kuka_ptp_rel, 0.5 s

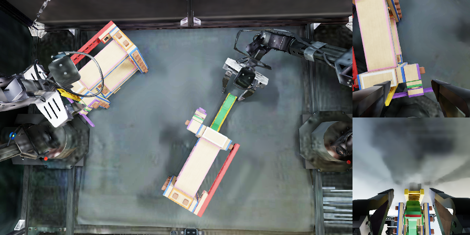R joints -52 25 21 46 70 -138, 165 -145 23, -62 37 -70, -50 -87 -1, 56. L joints 34 -42 31 0 82 0, 113 306 257, 18 -26 -95, -84 -55 -1, 56. Camera -6 5 862, 10 6 -99, 0 -100 -6

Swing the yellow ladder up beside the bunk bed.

R: PTP_REL {A1 0.34, A2 0.16, A3 0.27, A4 0.31, A5 -0.47, A6 -0.16}
R: GRIP(56.4)
L: GRIP(56.9)
